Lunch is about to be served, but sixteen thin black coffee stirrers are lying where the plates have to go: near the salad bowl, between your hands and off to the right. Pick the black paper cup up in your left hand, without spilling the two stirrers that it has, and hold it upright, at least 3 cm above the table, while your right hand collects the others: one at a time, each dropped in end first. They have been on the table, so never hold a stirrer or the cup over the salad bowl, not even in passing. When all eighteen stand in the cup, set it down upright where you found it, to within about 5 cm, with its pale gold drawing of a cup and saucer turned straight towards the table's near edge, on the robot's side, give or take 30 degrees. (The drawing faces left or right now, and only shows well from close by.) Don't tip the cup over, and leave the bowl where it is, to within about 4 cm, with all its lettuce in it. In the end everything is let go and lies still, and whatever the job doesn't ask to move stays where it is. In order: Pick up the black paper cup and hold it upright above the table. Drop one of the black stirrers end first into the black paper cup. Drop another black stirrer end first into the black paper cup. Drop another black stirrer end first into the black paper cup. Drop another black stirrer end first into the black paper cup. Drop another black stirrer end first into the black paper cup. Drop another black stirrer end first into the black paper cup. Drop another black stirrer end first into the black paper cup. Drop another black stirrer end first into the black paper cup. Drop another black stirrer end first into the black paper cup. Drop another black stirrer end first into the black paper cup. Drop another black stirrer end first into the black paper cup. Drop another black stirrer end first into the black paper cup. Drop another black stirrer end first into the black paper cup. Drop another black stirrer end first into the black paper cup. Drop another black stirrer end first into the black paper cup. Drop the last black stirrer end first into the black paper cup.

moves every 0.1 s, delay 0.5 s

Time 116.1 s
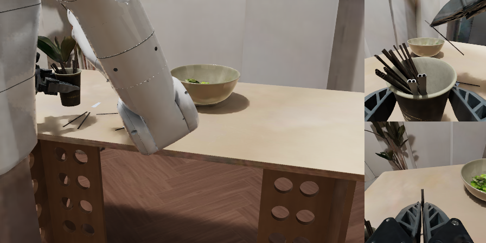C523 R457562535501544590597520490003e494560411 L429585527588526540541500409063e344559427

R475479496515489500500
R474484497514490499500 L500500500500500500504
R471486497514490500500
R470488497514490500500 L500500500500500500490
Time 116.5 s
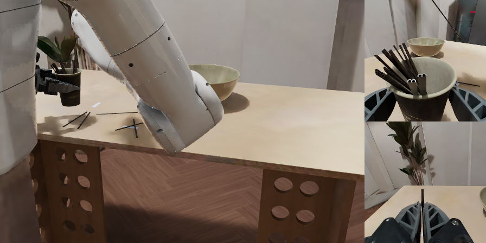C523 R450550534485522596597520510003e502557407 L429585527588526540541500409063e344559427

R470489497514490500500
R471499496513490500500 L500500500500500500504
R474510494511491500500
R485525494506495500500 L500500500500500500490
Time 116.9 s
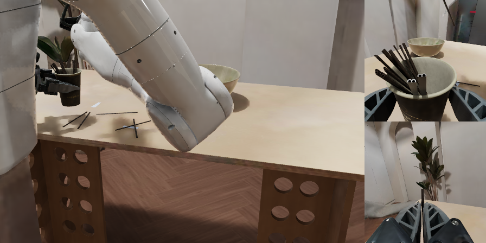C523 R439541532470500595594516530003e505555406 L429585527588526540541500409063e344559427

R494532494502498500500e490507491
R498523496e492505492 L500500500500500500504
R500519497
R501517497 L500500500500500500490
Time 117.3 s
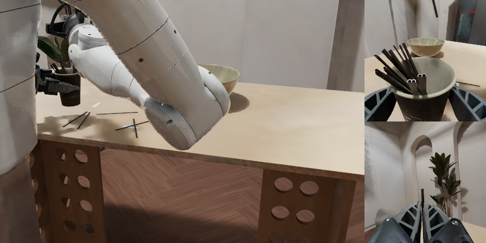C523 R427538530456481588588509546003e504556407 L429585527588526540541500409063e344559427

R500522496
R499513497 L500500500500500500504
R500510498
R500509498 L500500500500500500490
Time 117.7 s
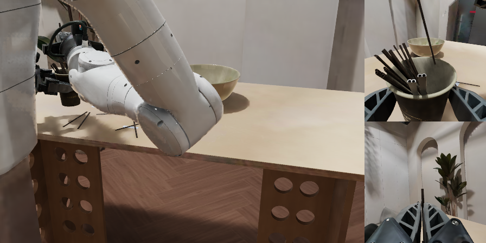C523 R424548528453478586587507549003e502558405 L429585527588526540541500409063e344559427

R500511498
R500509498 L500500500500500500504
R500507499
R499506499 L500500500500500500490
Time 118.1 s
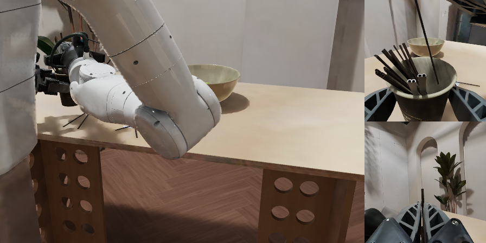C523 R424554527453478586587507549003e501558404 L429585527588526540541500409063e344559427

R499500499501500500513
R499495499501500501513 L500500500500500500504
R499494500500500501508
R500497501 L500500500500500500490
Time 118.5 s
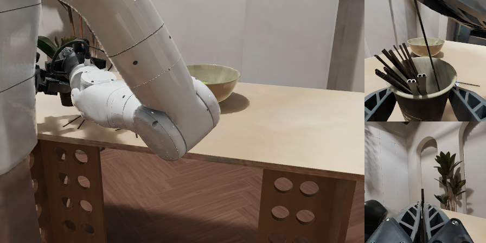C523 R425558526454478586587507549003e500558403 L429585527588526540541500409063e344559427

R501498501
R502499501 L500500500500500500504
R502499501
R502499501 L500500500500500500490
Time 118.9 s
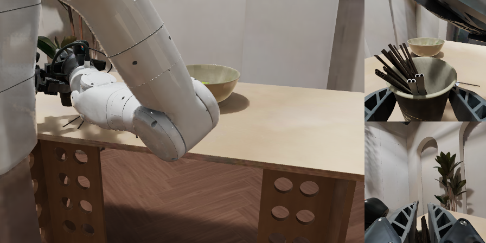C523 R424558526453478586587507549015e500559403 L429585527588526540541500409063e344559427

hold
L500500500500500500504
hold
L500500500500500500490
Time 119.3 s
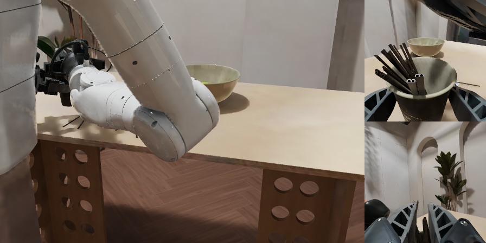C523 R424557526453478586587507549015e500559403 L429585527588526540541500409063e344559427

R513496500494502497500
R527493500488503494500 L500500500500500500504
R532497498486504493500
R531508498484504492500 L500500500500500500490
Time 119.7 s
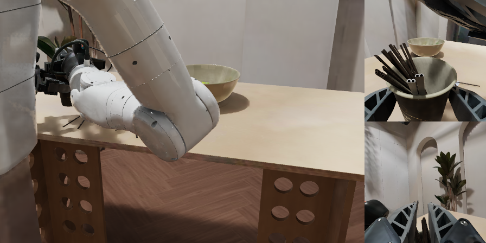C523 R424557526453478586587508549015e501558403 L429585527588526540541500409063e344559427

R527517497484504492500
R526519498485504493500 L500500500500500500504
R524523499485504493500
R524523500486504493500 L500500500500500500490
